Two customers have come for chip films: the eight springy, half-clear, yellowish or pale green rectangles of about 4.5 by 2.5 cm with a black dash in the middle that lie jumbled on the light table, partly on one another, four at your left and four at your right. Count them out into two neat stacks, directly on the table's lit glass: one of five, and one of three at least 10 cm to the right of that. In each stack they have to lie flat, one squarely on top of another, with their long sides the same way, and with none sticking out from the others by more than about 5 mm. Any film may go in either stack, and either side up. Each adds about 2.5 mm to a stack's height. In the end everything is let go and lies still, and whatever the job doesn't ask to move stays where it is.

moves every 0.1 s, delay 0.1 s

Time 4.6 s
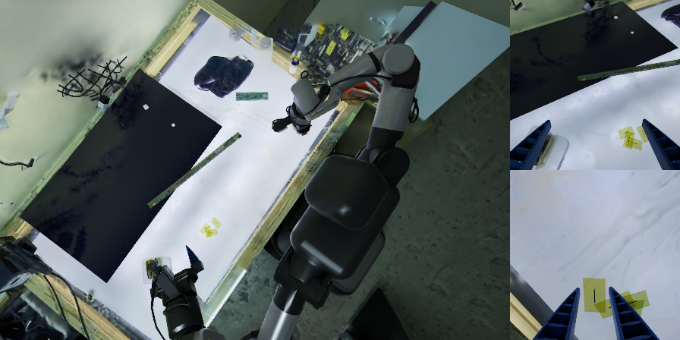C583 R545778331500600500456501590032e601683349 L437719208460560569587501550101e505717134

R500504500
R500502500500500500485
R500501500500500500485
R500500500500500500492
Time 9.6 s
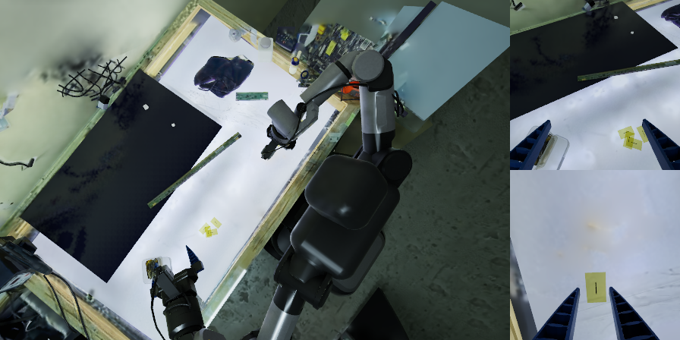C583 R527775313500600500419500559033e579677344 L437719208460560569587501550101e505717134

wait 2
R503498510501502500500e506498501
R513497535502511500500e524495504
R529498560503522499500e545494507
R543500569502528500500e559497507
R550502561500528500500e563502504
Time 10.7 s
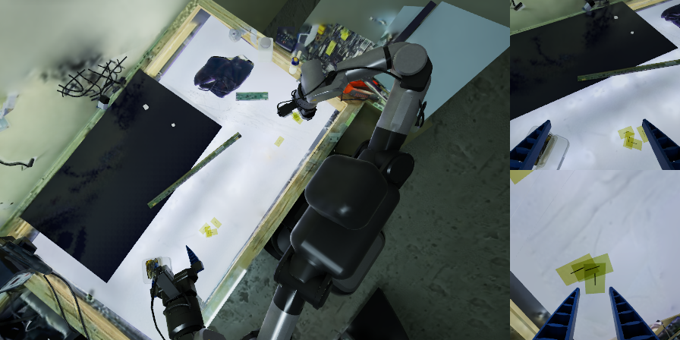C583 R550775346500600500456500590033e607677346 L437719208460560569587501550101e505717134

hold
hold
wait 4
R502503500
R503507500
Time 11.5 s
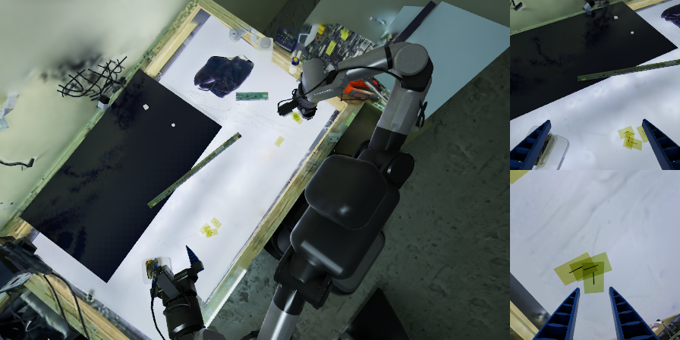C583 R550776346500600500457500590033e608677346 L437719208460560569587501550101e505717134

R503508500
R502508500
R501506500
R501505500
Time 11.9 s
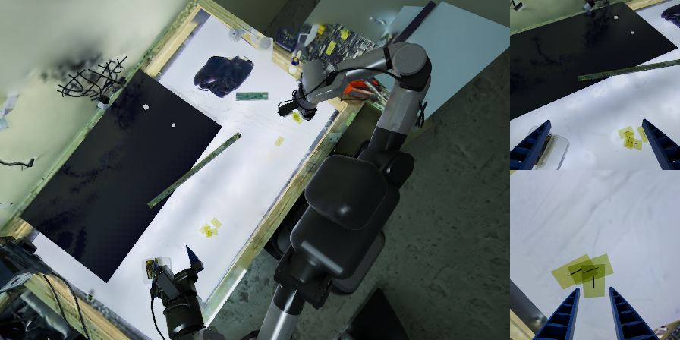C583 R550779346500600499456500590033e607677347 L437719208460560569587501550101e505717134

R501503500500500499485
R501501500500500499485
R501500500500500500492
hold
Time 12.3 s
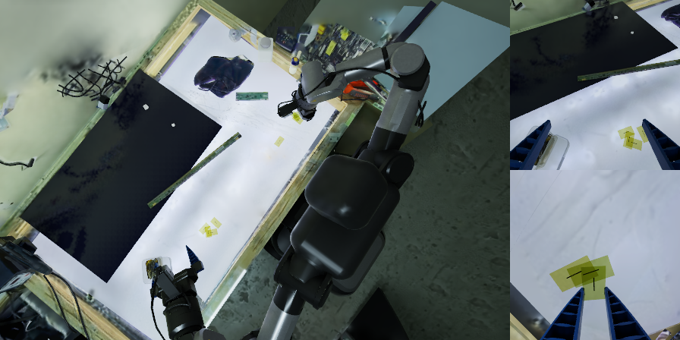C583 R550779346500600500456500590022e607677347 L437719208460560569587501550101e505717134

hold
hold
R501497500501500500506
R501493500
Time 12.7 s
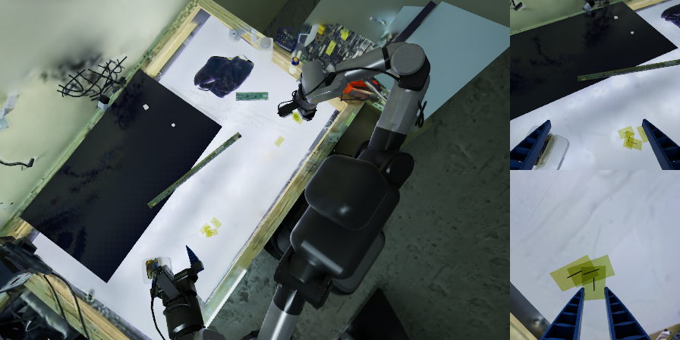C583 R550779346500600500456500590022e607677347 L437719208460560569587501550101e505717134

R499487500
R498482500
R497488500
R497495500
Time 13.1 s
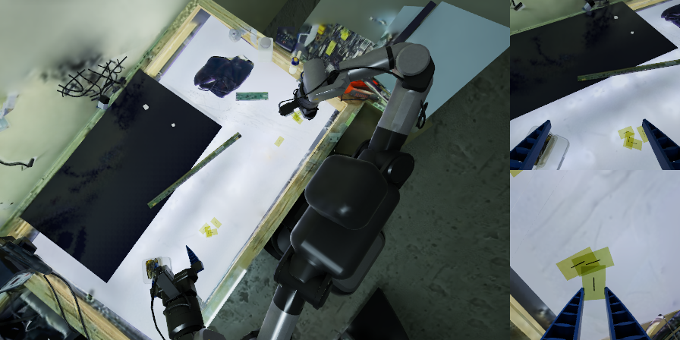C583 R551775346501600500456500590022e609677346 L437719208460560569587501550101e505717134

R498499500
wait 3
R493498496500497500500e493498500
R478497485501489500500e476493500
R463499468502479500500e457488499
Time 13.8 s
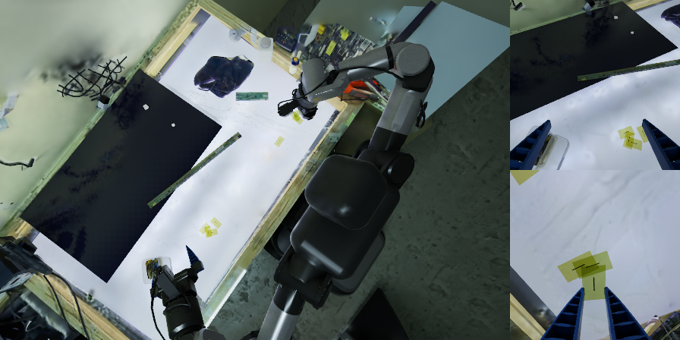C583 R547773344500600501451499587022e603675346 L437719208460560569587501550101e505717134

R456502451501473500500e443488495
R460506440499472499500e440491491
R470508442498475499500e448495489
R483507459498484499500e466499492
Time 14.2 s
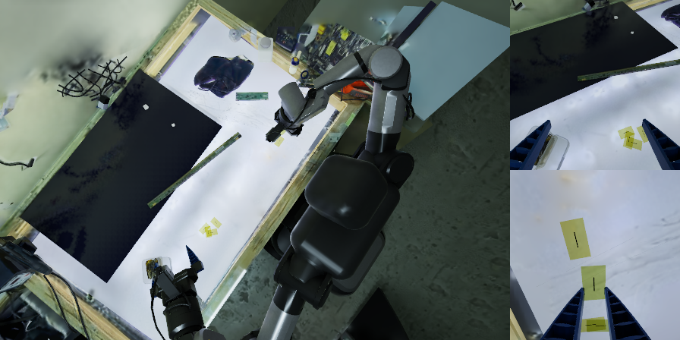C583 R532774325500600501425499566022e586672344 L437719208460560569587501550101e505717134

R495503482499493500500e486500496
R500501495
hold
hold
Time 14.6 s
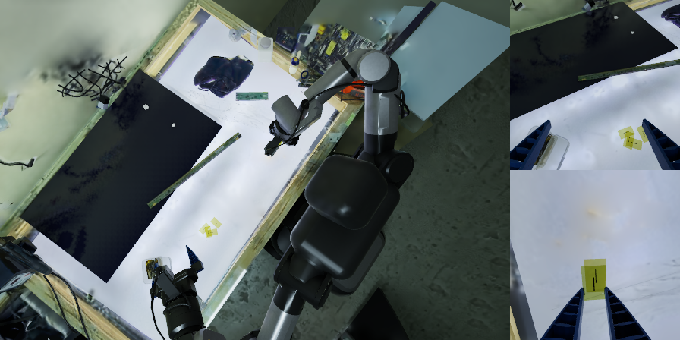C583 R529776317500600500418500558022e579672342 L437719208460560569587501550101e505717134

hold
R499504502
R498508502500499500500
R500508502
R501506501
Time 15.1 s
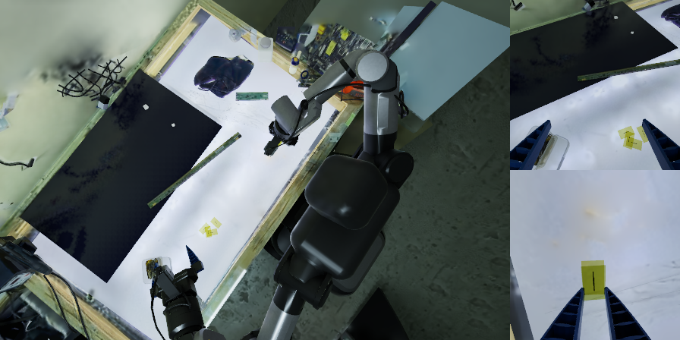C583 R529777318500600500418500557022e578672342 L437719208460560569587501550101e505717134

R500504500500500499514
R500502500500500499510
R501501500500500500505
hold
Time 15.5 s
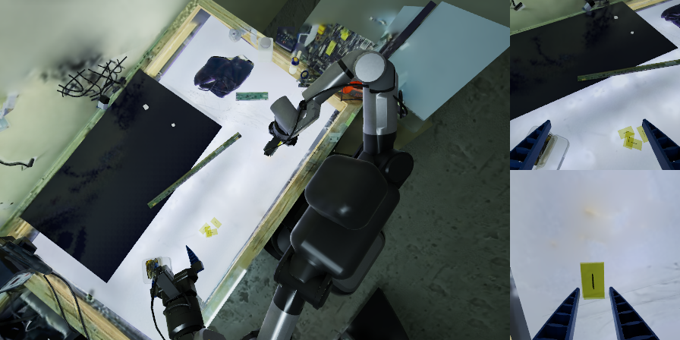C583 R529778318500600500418500557033e577673342 L437719208460560569587501550101e505717134

hold
hold
R500497500
R500493500
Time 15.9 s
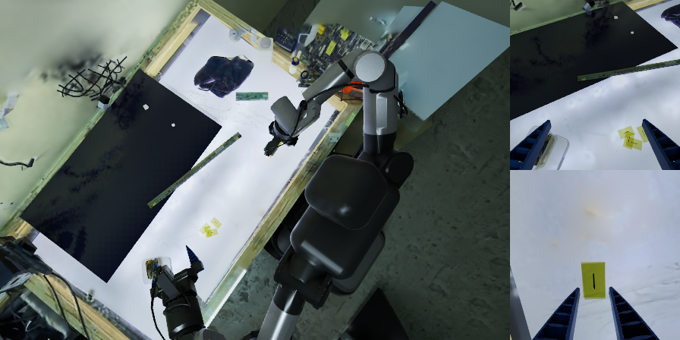C583 R529778318500600500418500557032e578672342 L437719208460560569587501550101e505717134

R500489500
R499486500
R499490500
R498496500
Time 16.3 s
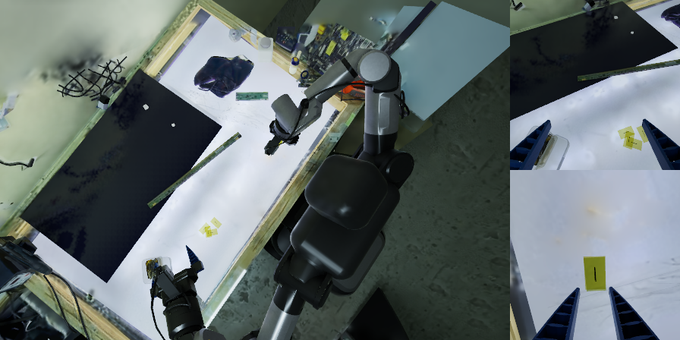C583 R529774318500600500418500557032e579671342 L437719208460560569587501550101e505717134

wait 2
R500499500500501500500e500500500
R502499503500505500500e502499500
R504499506501510500500e505499501
R506499510501514500500e508500502
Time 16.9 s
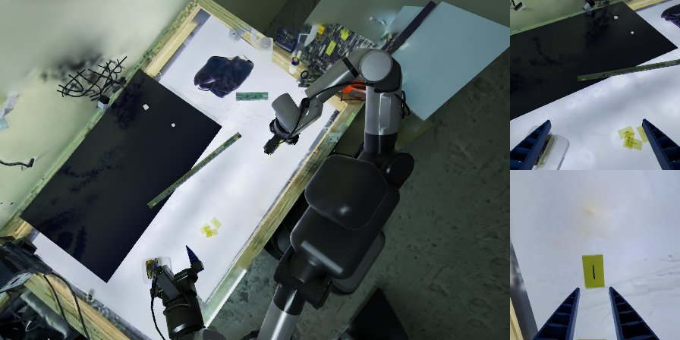C583 R530774319500600500423500563032e581671342 L437719208460560569587501550101e505717134

R509499512501518500500e511500502
R511500514501522500500e513499503
R513500515501524500500e514500503
R514500516501527500500e516500503
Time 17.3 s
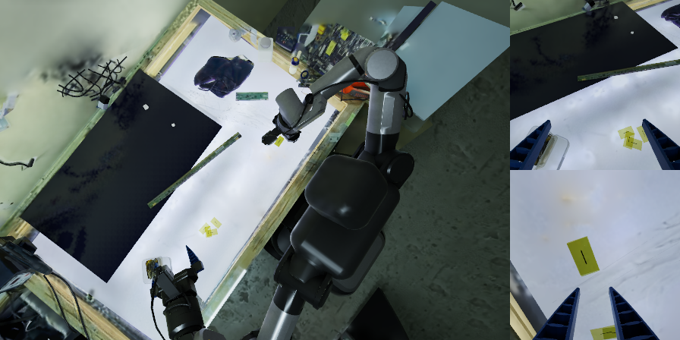C583 R533774324500600501446499584032e586671343 L437719208460560569587501550101e505717134

R515500516501529500500e517500503
R516500515500530500500e518501503
R516501514500530500500e519501503
R516501513500531500500e518502502
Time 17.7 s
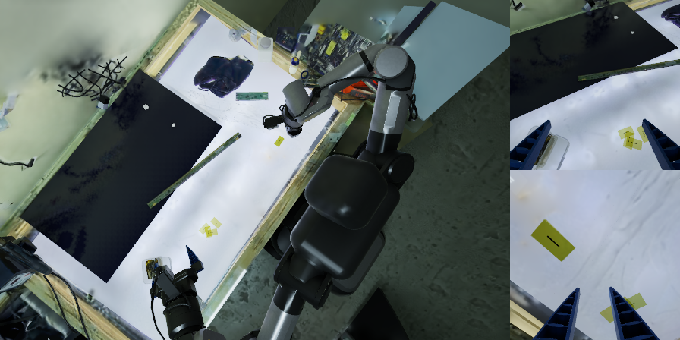C583 R539774330500600502488499599032e593671344 L437719208460560569587501550101e505717134

R516502511500530501500e518502502
R516502510500529501500e518503502
R514502508500527500500e516503501
R513502507499525500500e514504501
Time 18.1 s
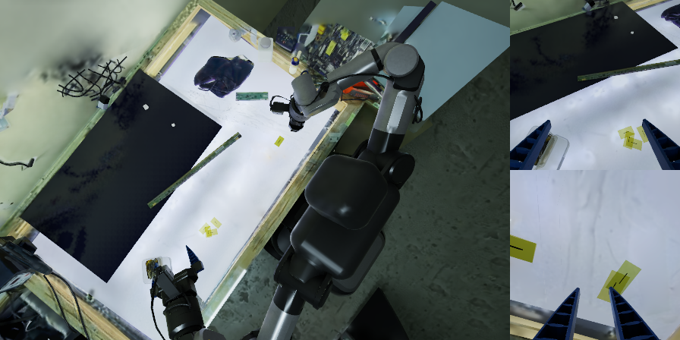C583 R545774334500600501531499595032e599672345 L437719208460560569587501550101e505717134

R512502505499522500500e514503501
R510502504499519500500e512503501
R508502503500516500500e510503500
R507502502500512500500e508502500
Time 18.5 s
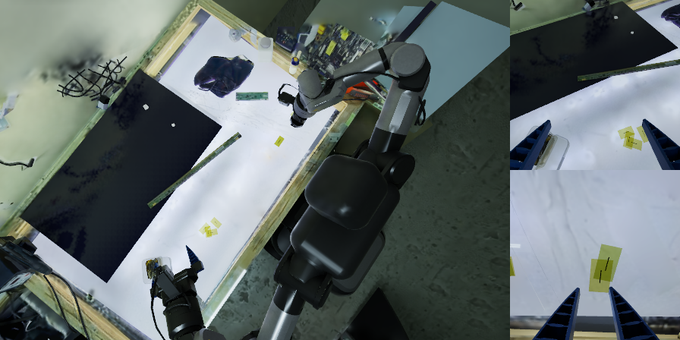C583 R549775336500600500555500584032e604673345 L437719208460560569587501550101e505717134

R505501501500506500500e505501500
R502501501e502500500
hold
hold
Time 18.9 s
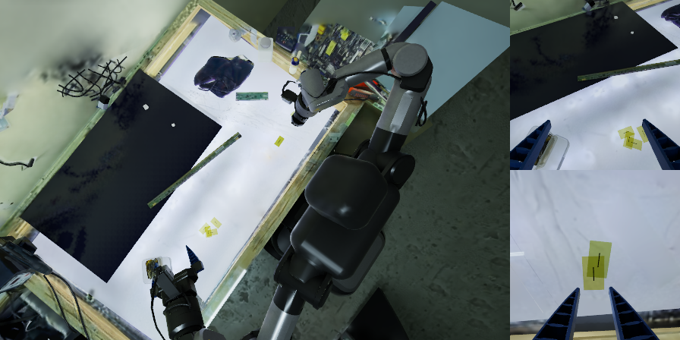C583 R550775336500600500562500579032e605674345 L437719208460560569587501550101e505717134

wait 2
R500503499
R500506498
R501508499
R502508499
R501506500
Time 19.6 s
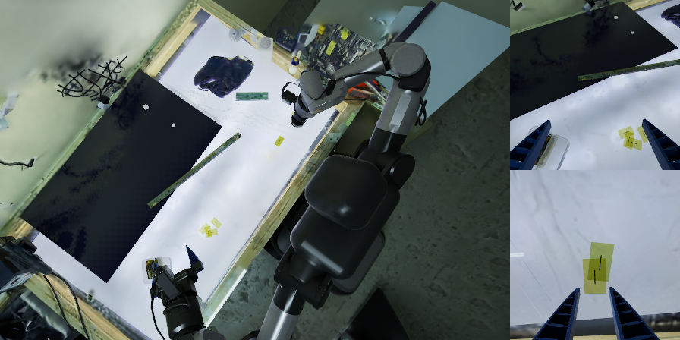C583 R550777336500600500561500579032e604674345 L437719208460560569587501550101e505717134

R501505500
R501503500500500500485
R501501500499501500485
R500500500499501500492
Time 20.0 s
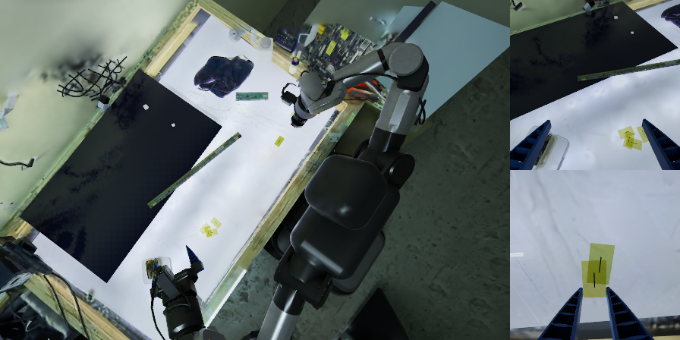C583 R550779336500600500561500579024e604674346 L437719208460560569587501550101e505717134

R500501500500500500495
R501501500500500500495
R501500500500500500495
R500497500500500500505
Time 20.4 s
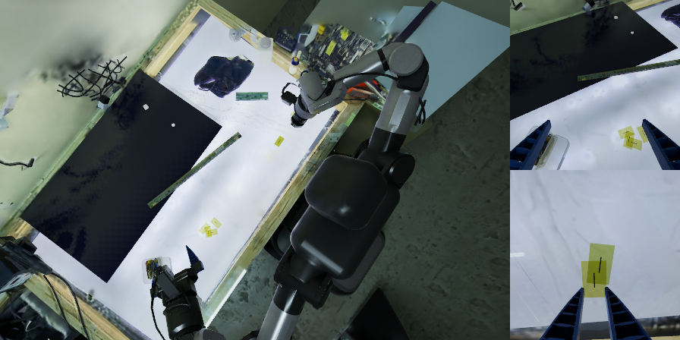C583 R550779336499600500562500579023e604674346 L437719208460560569587501550101e505717134

R500493500
R500487500
R498482500e505493495
R497487500e502493496
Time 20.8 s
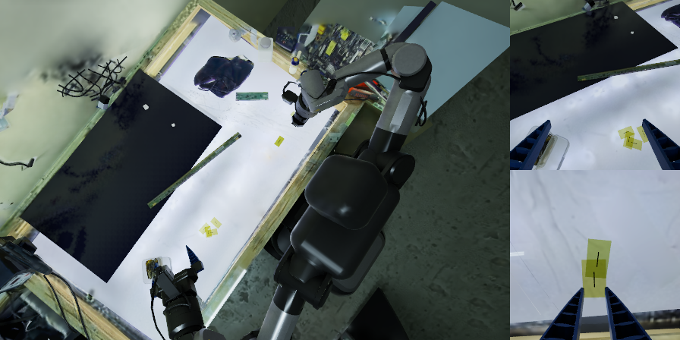C583 R550775336500600499562501579023e605674345 L437719208460560569587501550101e505717134

R499495502
hold
hold
hold
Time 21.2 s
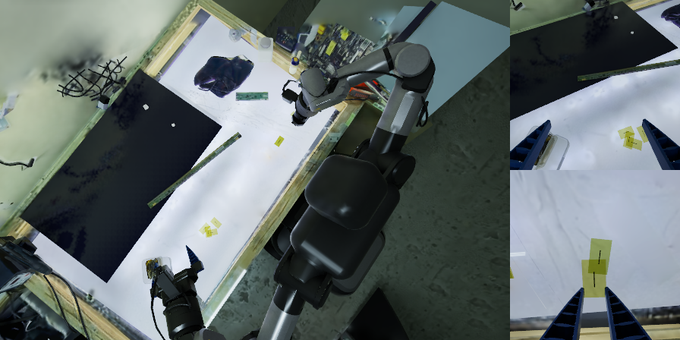C583 R550774336500600500562500579023e606672344 L437719208460560569587501550101e505717134

hold
R500500500500499500500e498499500
R498500500500495499500e496499500
R495499499501491500500e493499500
R493499498501486500500e492498500
R492499496501481500500e489497500
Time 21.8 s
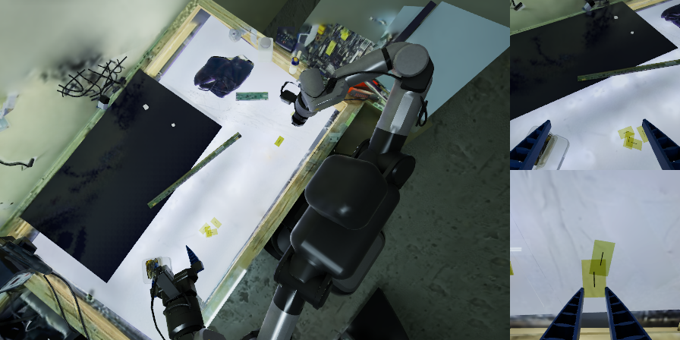C583 R549773336500600501554499584023e604672344 L437719208460560569587501550101e505717134

R489499495501479500500e487497500
R488499494501476499500e485497500
R486499493500473499500e483498499
R486500492500471499500e483498499
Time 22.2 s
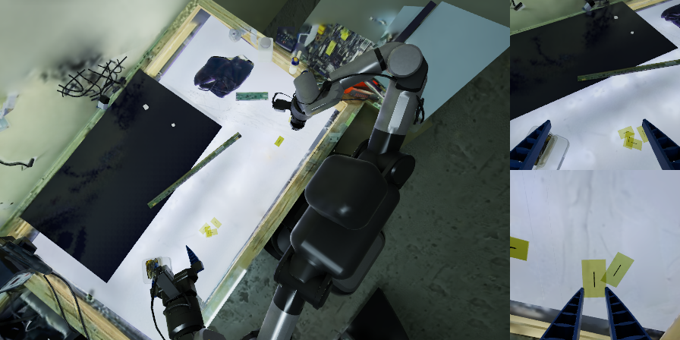C583 R545773334501600502517498599023e598671344 L437719208460560569587501550101e505717134

R485500490500471500500e483498499
R484501488500469500500e482499499
R484501487500469500500e481500499
R484502486499470500500e481501498
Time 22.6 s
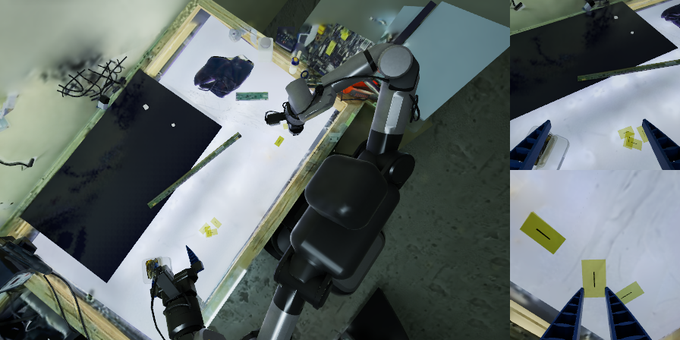C583 R540773330501600503478498597023e592670344 L437719208460560569587501550101e505717134

R484502485499470500500e481501498
R486502484499472499500e482502498
R487502484499474500500e483502498
R489502485499477500500e486502498
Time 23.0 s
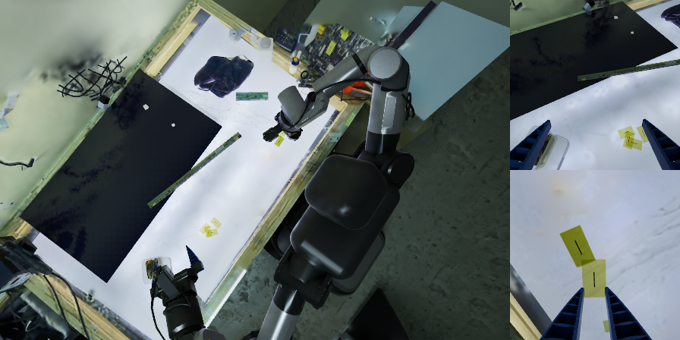C583 R533774324500600502435499576023e585671343 L437719208460560569587501550101e505717134

R490502486499480500500e487503498
R491502488499484500500e489502499
R494502491499489500500e492502499
R496501494499493500500e496501499
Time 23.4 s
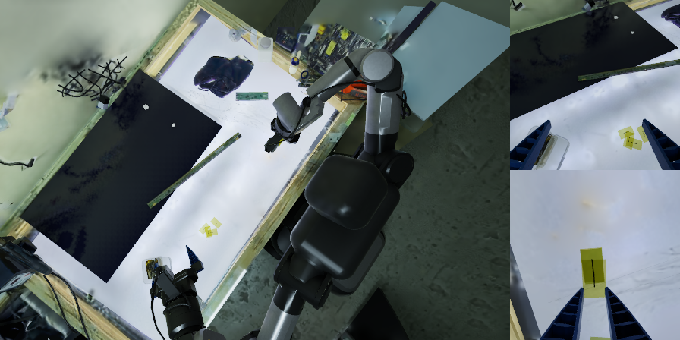C583 R530775319500600501419500559023e581671342 L437719208460560569587501550101e505717134

R498500497e498500500
R499500498
hold
hold
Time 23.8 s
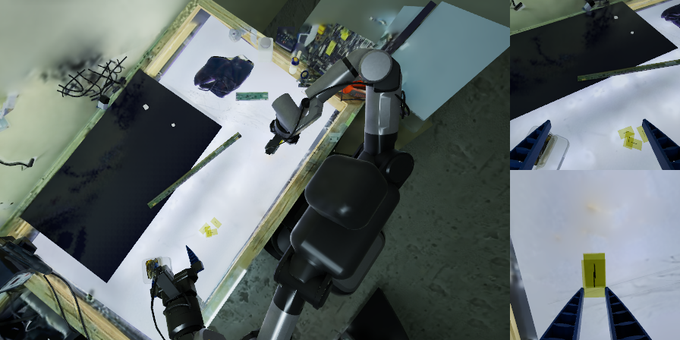C583 R530775318500600500418500557023e580672342 L437719208460560569587501550101e505717134

hold
R499504499
R499507499500501500500
R500507500
R501506500
R501504501500501500514
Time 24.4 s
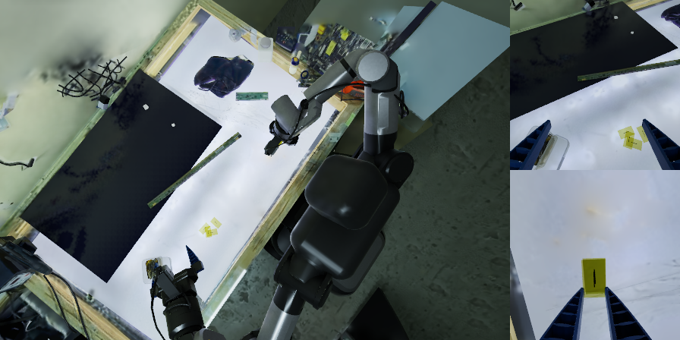C583 R529777318500600500418500557023e579672342 L437719208460560569587501550101e505717134

R501502501500501500509
hold
hold
hold
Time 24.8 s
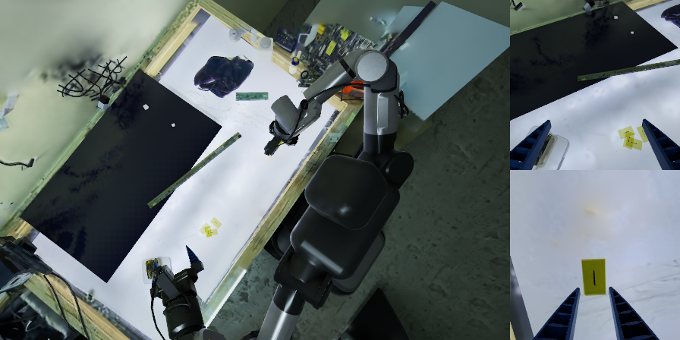C583 R529777318500600500418500558032e579672342 L437719208460560569587501550101e505717134

hold
R501497500
R500493500
R500489500
R499486500
R498490500
